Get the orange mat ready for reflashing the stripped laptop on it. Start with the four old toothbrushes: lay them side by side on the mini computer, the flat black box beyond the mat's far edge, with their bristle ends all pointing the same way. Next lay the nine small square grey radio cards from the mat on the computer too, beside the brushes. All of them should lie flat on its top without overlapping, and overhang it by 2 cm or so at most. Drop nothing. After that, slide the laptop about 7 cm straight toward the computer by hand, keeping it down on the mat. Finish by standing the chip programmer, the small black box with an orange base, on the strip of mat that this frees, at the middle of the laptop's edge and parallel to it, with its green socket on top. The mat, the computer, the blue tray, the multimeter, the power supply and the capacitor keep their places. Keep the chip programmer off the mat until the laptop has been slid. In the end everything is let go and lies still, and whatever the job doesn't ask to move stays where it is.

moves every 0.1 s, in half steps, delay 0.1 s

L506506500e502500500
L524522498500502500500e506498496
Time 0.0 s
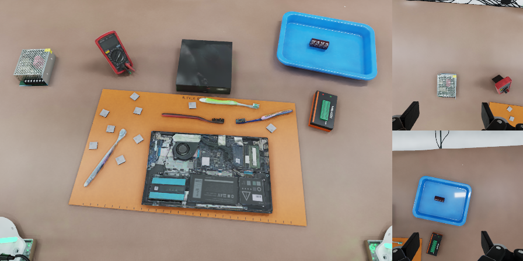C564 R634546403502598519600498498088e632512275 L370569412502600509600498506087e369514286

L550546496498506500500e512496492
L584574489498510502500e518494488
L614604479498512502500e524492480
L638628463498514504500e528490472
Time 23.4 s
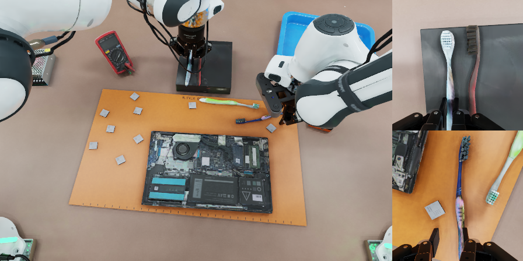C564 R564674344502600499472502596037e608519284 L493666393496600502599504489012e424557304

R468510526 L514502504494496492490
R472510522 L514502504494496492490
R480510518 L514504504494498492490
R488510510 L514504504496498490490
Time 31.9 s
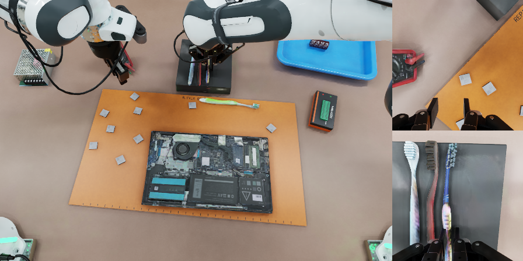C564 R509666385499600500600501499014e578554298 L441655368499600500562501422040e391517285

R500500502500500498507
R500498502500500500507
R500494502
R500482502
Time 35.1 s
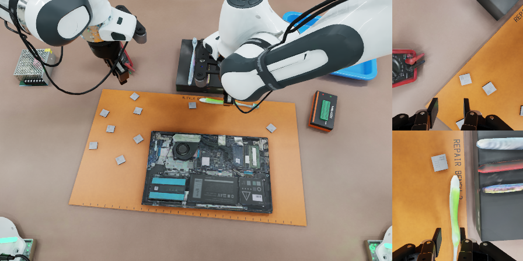C564 R523670357501600500510500599030e590532290 L441655368499600500562501422040e391517285

R494506510
R492504508
R490502504
R490500502
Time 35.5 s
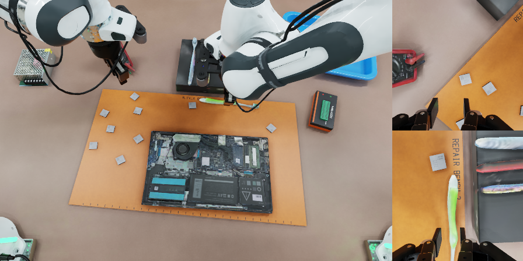C564 R523671358500600500509500600030e591533291 L441655368499600500562501422040e391517285

R494498500
hold
hold
hold
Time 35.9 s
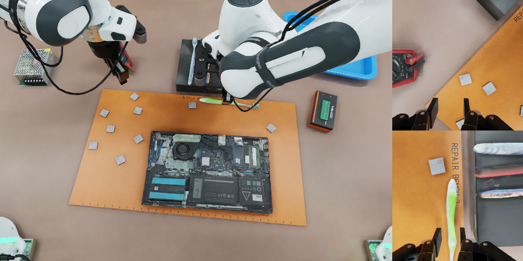C564 R522671359500600500509500600030e590534291 L441655368499600500562501422040e391517285

R502500496
R502500496
R502500496
hold
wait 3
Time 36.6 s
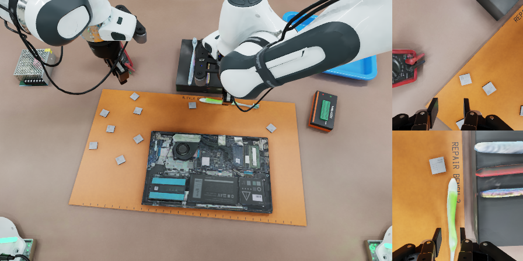C564 R522671358500600499509501600030e590534291 L441655368499600500562501422040e391517285

R500504500
R500510500
R500512500
R500516502
R498520502
R498518504
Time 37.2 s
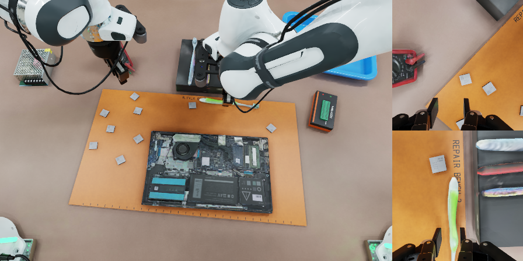C564 R522672358500600499509501600030e590534292 L441655368499600500562501422040e391517285

R496520506
R494520508
R492518508
R492516508
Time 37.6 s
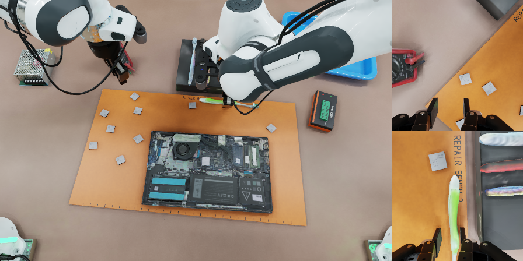C564 R523674357501600498509502600030e589535292 L441655367499600500562501422040e391517285

R492514508
R494512508
R494512508
R494512508
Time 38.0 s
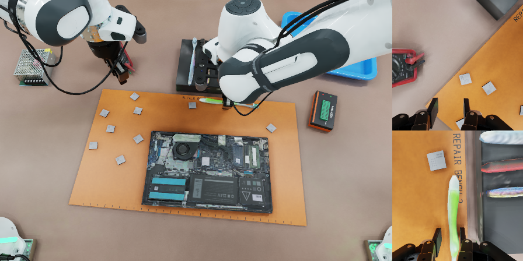C564 R523676358501600498509502600030e589536293 L441655367499600500562501422040e391517285

R494512508
R494512508
R494514508
R494516508
R494518508
R494518508
R494518508
R500500500500500500500
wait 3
R500496500 L498500492500502498500
R500492500 L494500484500506498500
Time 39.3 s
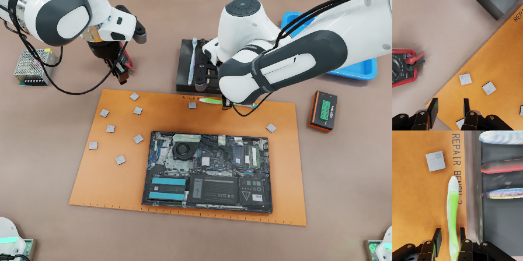C564 R523676358501600498510502600030e588536293 L441655367499600500562501421040e391517285

R500492500500500500471 L480500450498518498500
R500492500500500500471 L467498416498530500500
R502492500500500500471 L451496376500542500500
R502492500500500500486 L441492348500550498500
